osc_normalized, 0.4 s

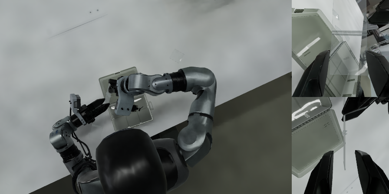R 253 11 158, 21 47 -86, 41 75 51, 26. L 232 65 107, 19 -97 -17, -55 -25 79, 46. Camera 117 -45 864, 10 -5 -99, -39 -92 1

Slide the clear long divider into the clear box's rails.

[0.031, 0.064, -0.094, 0.020, -0.023, 0.028, 0.60, 0.000, 0.000, 0.000, 0.000, 0.000, 0.000, 0.14]
